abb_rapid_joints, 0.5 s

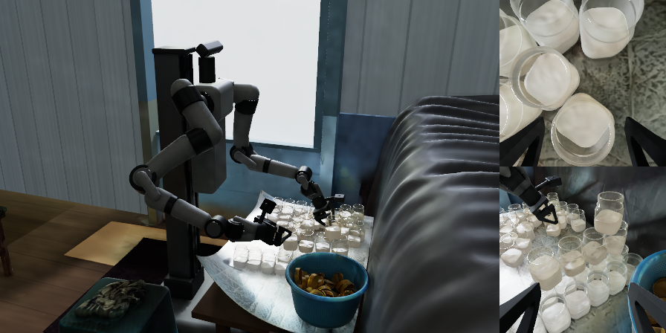R joints 51 47 23 -126 26 -11 -52, 355 -193 233, 56 79 -27, 82 -58 0, 74. L joints 14 12 -3 -99 4 50 -3, 494 211 75, 52 -4 -85, -7 -100 0, 68. Torso joints 480. Base. Camera 619 -1582 978, -25 91 -34, 97 26 0
T_ROB_R: MoveAbsJ [50.6,47.5,23.2,-125.5,25.5,-11.0,-52.4], vmax, fine, tool0;
T_ROB_R: g_MoveTo 74.5;
T_ROB_L: MoveAbsJ [14.3,12.1,-2.5,-98.5,3.7,49.6,-3.5], vmax, fine, tool0;
T_ROB_L: g_MoveTo 68.2;
Set_torso [480.0];
Set_base [0.0,0.0,0.0];

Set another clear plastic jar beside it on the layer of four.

T_ROB_R: g_MoveTo 73.9;
T_ROB_L: MoveAbsJ [14.3,11.8,-2.3,-98.5,3.5,49.6,-3.5], vmax, fine, tool0;
T_ROB_L: g_MoveTo 49.3;
